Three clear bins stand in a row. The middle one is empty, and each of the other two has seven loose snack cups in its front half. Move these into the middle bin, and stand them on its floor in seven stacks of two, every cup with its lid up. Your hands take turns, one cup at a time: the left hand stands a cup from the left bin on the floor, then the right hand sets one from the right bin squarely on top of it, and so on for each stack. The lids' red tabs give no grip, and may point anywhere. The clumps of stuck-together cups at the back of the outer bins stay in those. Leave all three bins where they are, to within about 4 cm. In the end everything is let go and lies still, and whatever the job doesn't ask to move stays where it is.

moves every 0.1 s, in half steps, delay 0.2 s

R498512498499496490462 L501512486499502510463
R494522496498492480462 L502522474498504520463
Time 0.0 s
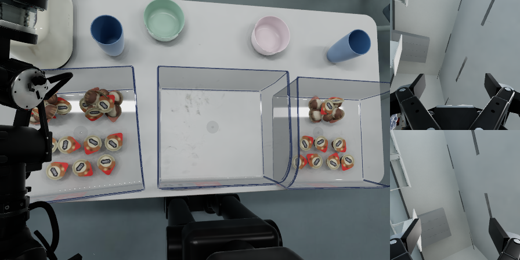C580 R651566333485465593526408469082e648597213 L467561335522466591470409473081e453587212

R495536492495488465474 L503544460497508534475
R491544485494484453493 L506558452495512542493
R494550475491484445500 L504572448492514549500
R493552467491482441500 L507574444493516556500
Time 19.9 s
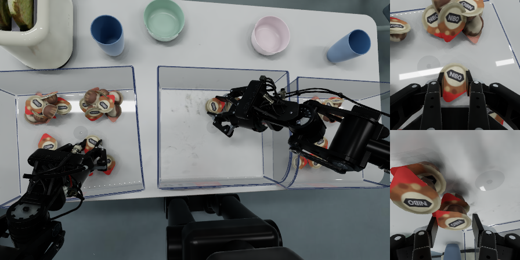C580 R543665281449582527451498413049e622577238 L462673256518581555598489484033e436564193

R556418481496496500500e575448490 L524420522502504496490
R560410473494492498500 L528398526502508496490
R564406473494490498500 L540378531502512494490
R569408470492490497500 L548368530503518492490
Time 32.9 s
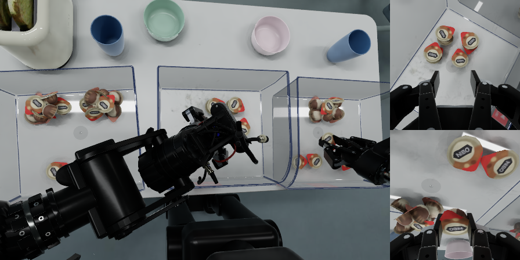C580 R616647260473586543410493458035e667549206 L530637260542588521554495416050e451559218

R416414523505464508490 L374462471492488505500
R406424524507460507490 L370476469489484507500
R394444523508458503490 L366492467489482507500
R386460523506458499490 L368502465489480507500
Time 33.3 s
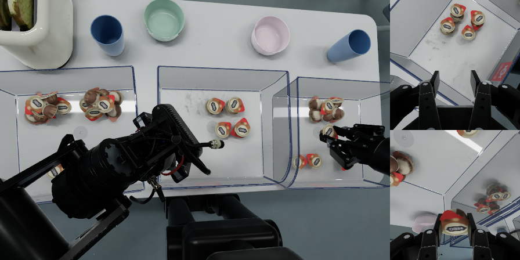C580 R601632263458583537423489438035e666545206 L508630254538591519560492420050e441550203

R382488518504458496490 L368518465489478509500
R380506520506460495490 L368530465487476509500
R388538515505464492490e422536590 L375546461487476509500
R395556513503466492490e415548581 L381558462489478509500
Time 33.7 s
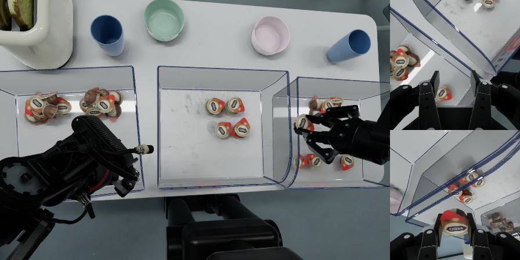C580 R578629267451583527444493418035e655546221 L481633247530594516570489430050e436546189

R413584505499472490490 L395578459489480507500
R427598506499476490490 L403592462489482507500
R448598500499482494490 L425592462492488505500
R460588501498490496490 L443586465494492503500
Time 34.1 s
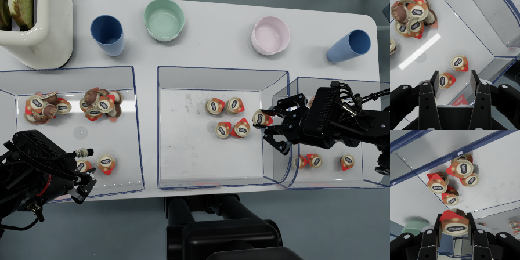C580 R559644270451586518462498407035e640555235 L459648240523596514580489441050e435547185

R474564500 L464564473496496502500
R480542500 L474544480
R490520501 L489522491
R496508498 L494508496
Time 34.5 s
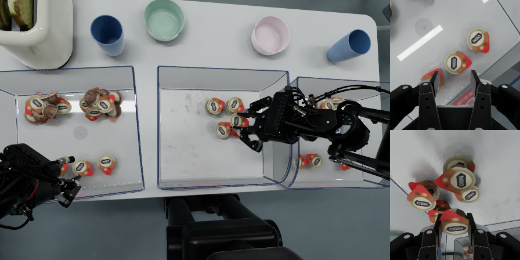C580 R553658270452587515466498406035e630564239 L450662235522597512582489444050e435550188

hold
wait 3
R483512485 L511512509
R467526467 L521524518
R471534465 L525530518
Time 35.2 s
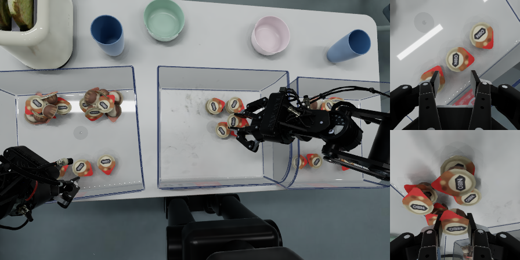C580 R551661268453587516466499406035e627567240 L451664236521597512582489444050e435553190

R487536483 L521532516498500502500
R498528498 L515534507
R498520498 L510536503
R498508500502498500516 L504530498
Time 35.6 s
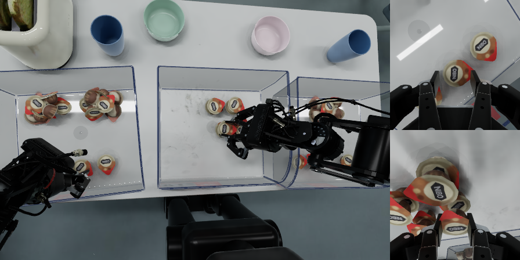C580 R549666265452587515466498406035e625571240 L455670239521597512582489444050e436556194

R500504498500498500516 L502522496
R500498498500500500511 L500510498500498500474
R500496500 L498500498500498500474
R506476500500502500500 L498498498500500500485
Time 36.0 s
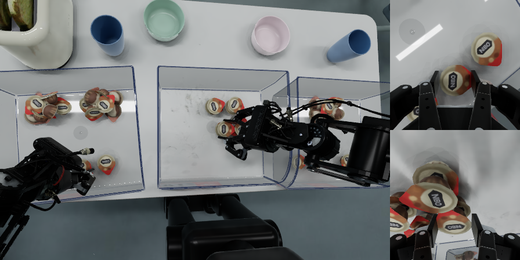C580 R549667265452586515467499406049e625571240 L456674239521597512582489444040e437559197

R512456503500506500500 L500496500500500500490
R520426506500510502500 L506474500500500500490
R526406502500514504500 L508452501500500498490
R542390503500518504500 L519418512502502496490
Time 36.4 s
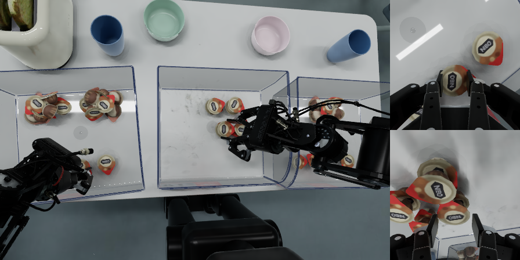C580 R552657264453586517462497408049e632565238 L456671238521597511583489445035e436556194

R556386499500522504500 L529396514504504494490
R578398499502526502500e591452447 L554380527509506489490
R595414494500526502500e594460434 L568378530509506485490
R609438491498530502500 L589386538512508481490
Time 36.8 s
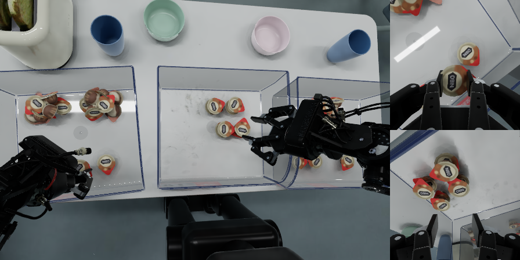C580 R562638264454586524449496414049e644555232 L462654240525596512581486443035e435550189

R619454494500534502500 L601398539512508481490
R625474490500536500500 L617420538509512483490
R629488489500538500500 L623436540511512485490
R628506483498540500500 L633460539509514491490
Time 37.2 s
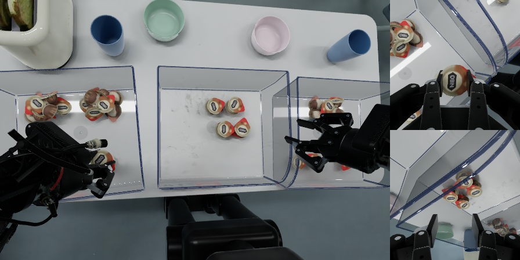C580 R586628262460585533430495428049e661548215 L482633247539591516576479438035e436546188

R628516483498542498500 L635478537506516497490
R626528482498544498500 L636508533502516502490
R624536482498546498500 L632530533499516508490
R620550478496544498500 L614564528497514514490
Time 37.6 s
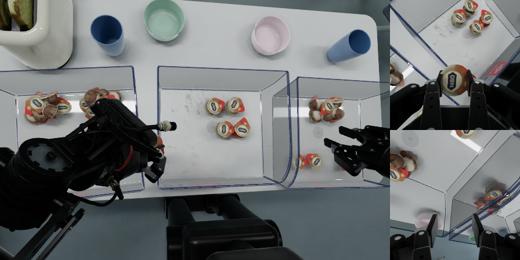C580 R612631259471586543412494452049e670545197 L509629256543589517570479432035e442550203

R614560477498544496500 L600586526497512518490
R607572473498544496500 L577612516492510521490e610542600
R597580470496542496500 L563624513490510523490e620546582
R581578469496536496500 L541614515492508519490
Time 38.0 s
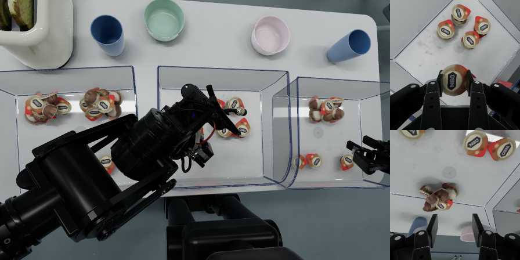C580 R635642256488586550402496483049e672545189 L529646261534594511567484427035e458559225

R563572469498530496500 L535600511495506514490
R544552474498520498500 L522576504497502508490
R530536480498512500500e502520500 L518550500
R515518491e502514496 L506524500e522504506
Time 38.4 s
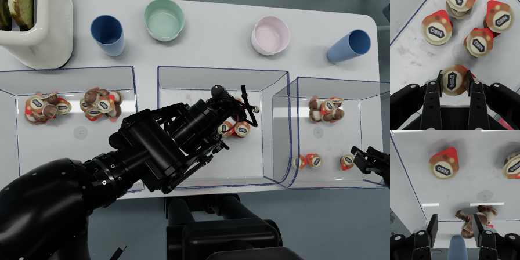C580 R650656250501586550400499505049e672548191 L536666264523597507565489425035e475567234

R502506494 L500508498e512494505
L498498504
L500498504
hold
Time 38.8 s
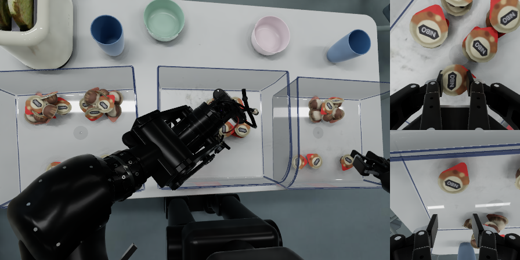C580 R652658249503587550400498508049e672550191 L537670264523597506565489425035e478570235

hold
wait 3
R501518490 L500514500
R502538478 L500528500
R501550466 L500528496
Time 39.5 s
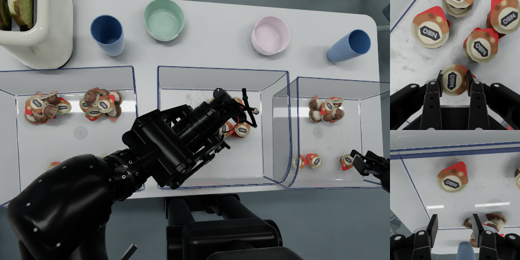C580 R651659249502586551400498508049e672551192 L537670265523597507565490425035e479570235

R499550468 L500518494
R498546480 L500508496498500500516
R499544488 L498504498498500500516
R499532494 L498500500500500500511
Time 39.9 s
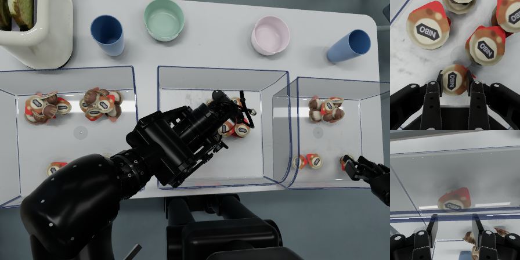C580 R652668244503586551400499508049e672556195 L537674265523597506565489425039e480572235

R499522492 L498498498
R498510496498500500475 L498480498e498476504
R500502496498500500475 L496462498e494464505
R500500498500500500484 L492434503502498500500
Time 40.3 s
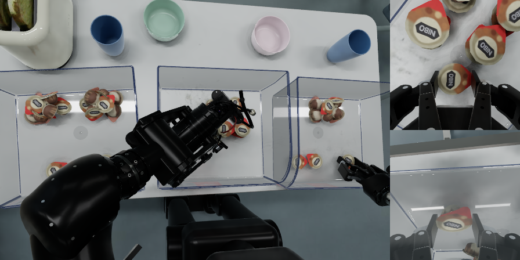C580 R652673244503586550400499508040e671560197 L537672264524597505565488425050e479570235

R500498498500500500491 L488418499500496498500
R492480505498494502491 L484400499502494494500
R487462513498490502491 L474392498504492494500
R469436532500484504490 L460394495505490492500
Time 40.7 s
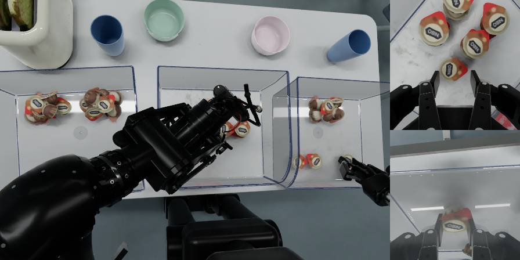C580 R651671243501587549400498506033e671558196 L535657263525597506567487427050e473559233

R453420538500478506490 L451400490505488492500e436422454
R434408549501472506490 L433414484505484492500e429430440
R422406548499468508490 L423424482507482493500
R406410548501464510490 L412444477505480492500
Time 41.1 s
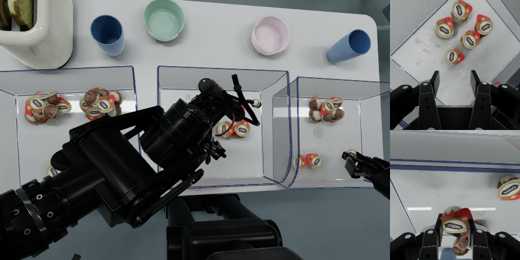C580 R641657250491588547401495490033e672551193 L525637261530595511573485433050e459547224

R400414546501462508490 L406460474503480492500
R391424537501460508490 L398480467503476492500
R383428534503458508490 L396492467503474492500
R377440528503458506490 L397512463503474492500
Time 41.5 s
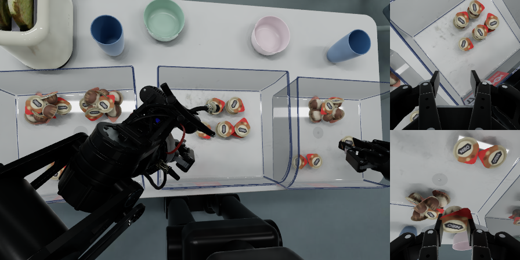C580 R621640258473587541408489464033e671547195 L506628256533593519581483444050e445541206

R373446526503458506490 L395524465502474494500
R370460519504458504490e469530580 L401542462500474496500
R368472519506460502490e459534587 L405552464500474496500
R364498515504460502490 L417570463500476496500
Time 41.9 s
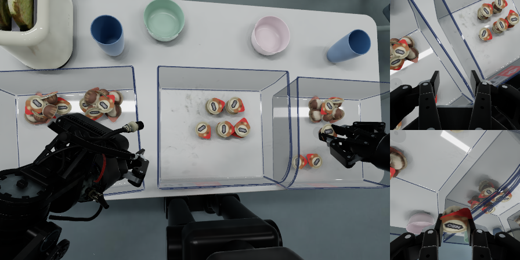C580 R595628263459585533423487437033e665550208 L486632251532590528589482458050e436542188

R366514515504460500490 L422580467500478498500
R370538513504464498490 L437592465498482500500
R379558512506466497490 L445598467498484502500
R389578509504468494490 L461592467496490502500
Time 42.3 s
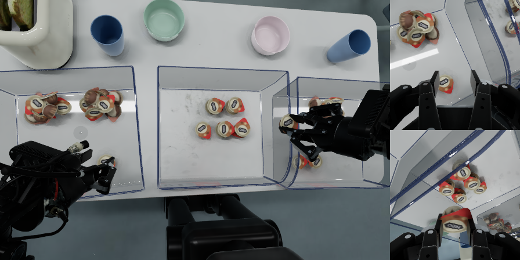C580 R569631268452584524443491418033e652557226 L470647246530589535594480471050e435544183

R397590507503472492490 L471584467496494500500
R413586507503478492490 L482562474
R427576504502482494490 L488544479
R450554502500488496490 L495522490
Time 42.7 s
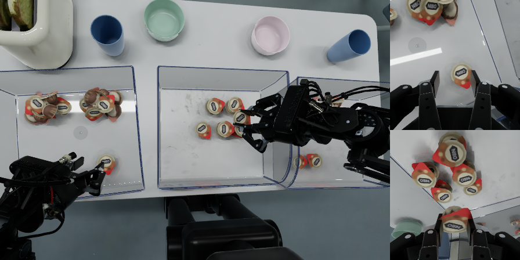C580 R548647270451586518461497408033e633566238 L464663241528589536595480476050e435549189

R466538499500492496490 L499508494
R484518501
R494508496
hold
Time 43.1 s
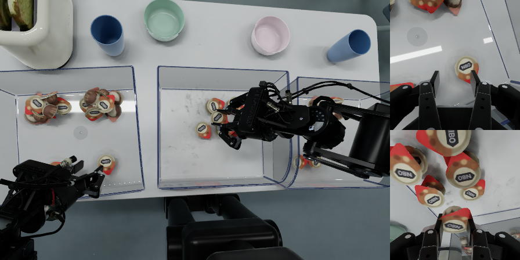C580 R540655271452586516467499406033e622571240 L463665240528589536595480476050e435551191

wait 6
R478526478 L514506505
R453552460 L527512512
R463554463 L537514515
R485542485 L533514513
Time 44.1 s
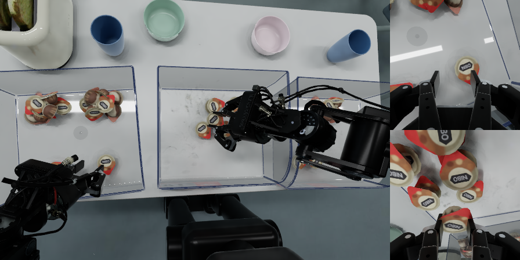C580 R535661267453587516467499406033e619574240 L465666241527589536595481476050e436552193

R500528500 L526524506
R500520498 L518534501
R500510500500500500518 L508530499
R500502500500500500518 L504520498
